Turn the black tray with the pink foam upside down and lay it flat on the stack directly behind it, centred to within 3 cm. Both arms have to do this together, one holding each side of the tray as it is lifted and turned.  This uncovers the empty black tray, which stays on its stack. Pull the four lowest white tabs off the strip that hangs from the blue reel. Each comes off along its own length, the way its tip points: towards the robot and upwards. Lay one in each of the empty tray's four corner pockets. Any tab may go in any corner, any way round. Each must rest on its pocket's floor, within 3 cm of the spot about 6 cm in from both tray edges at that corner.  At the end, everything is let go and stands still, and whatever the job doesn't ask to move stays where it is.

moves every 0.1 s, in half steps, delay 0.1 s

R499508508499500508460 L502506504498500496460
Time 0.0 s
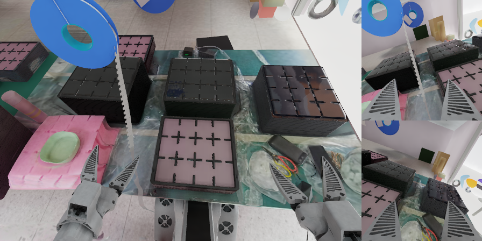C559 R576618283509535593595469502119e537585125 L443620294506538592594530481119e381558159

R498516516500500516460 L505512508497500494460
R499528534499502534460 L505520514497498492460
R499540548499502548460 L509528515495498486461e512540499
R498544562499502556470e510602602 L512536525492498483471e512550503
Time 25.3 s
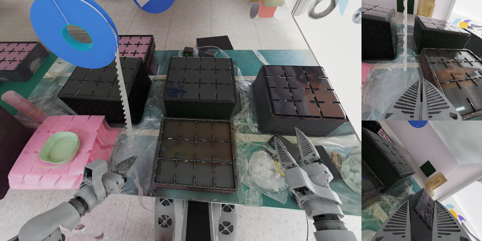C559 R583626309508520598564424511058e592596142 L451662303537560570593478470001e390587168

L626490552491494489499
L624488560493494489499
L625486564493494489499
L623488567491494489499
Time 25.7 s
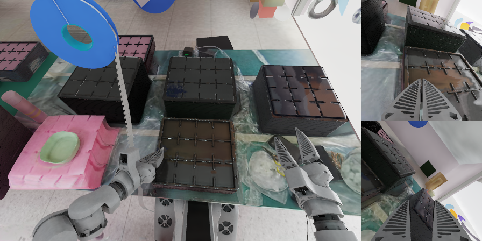C559 R583626309508520598564424510058e592596142 L477662312539563567592468476001e401604184

L625488566491494489499
L627488564493494489499
L628490562491494489499
L628492560491494489499
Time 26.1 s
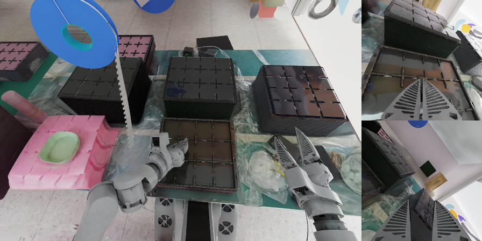C559 R583626309508520598564424510059e592596142 L503663323541566563590460483001e420617203

L632490558491494487499
L628490560491492487499
L622494557491492489499
L613500551491494489499
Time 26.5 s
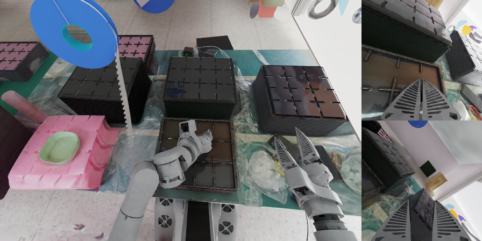C559 R583626309508520598564424510059e592596142 L529664333544567560587452491001e439620217

L580520539493496493499
L551538525498498496499
L521540512
L505534506
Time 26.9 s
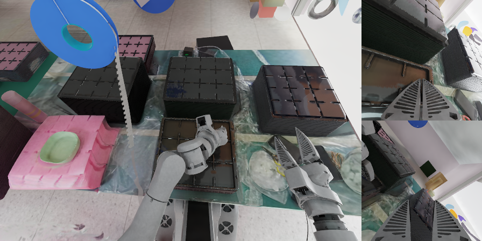C559 R583626309508520598564424510059e592596142 L541669338545567558585448494001e448619224

L498518504
L498506502
hold
hold
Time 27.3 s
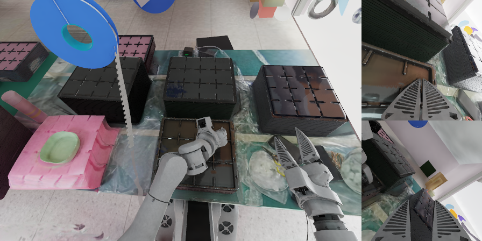C559 R583626309508520598564423510059e592596142 L541672338545567558585448494001e447619225

hold
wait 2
L500498500500500500514
L500498500500500500513
L495486492500500500510
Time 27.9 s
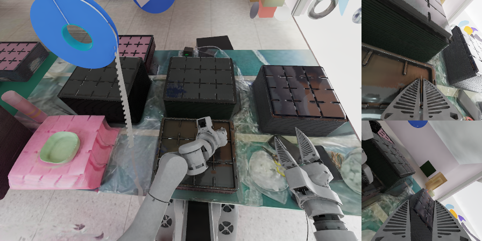C559 R583626309508520598564423510059e592596142 L541672338545567559585448494012e447619224

L489474485
L467462467
L450454457500502502500
L415468452505504506517
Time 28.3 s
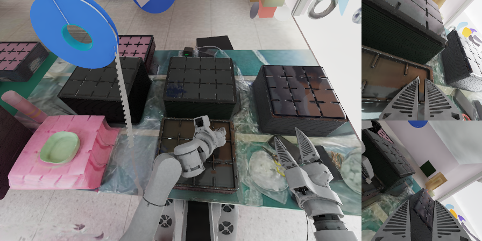C559 R583626309508520598564423510059e592596142 L536665335545567559585448493013e445620220

L387486451509506507517
L370498448509508509509
L370498444509508511500
L368498444509508511500
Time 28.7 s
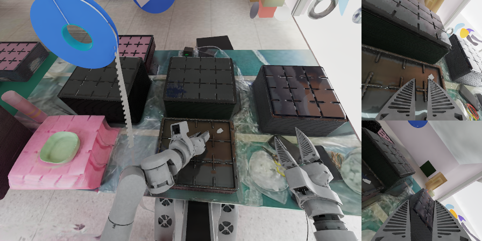C559 R583626309508520598564423510059e592596142 L513659327544564562587452487029e430620208

L372498442509508511500
L372500442509508511500
L374500440509508511500
L372498442509508511500
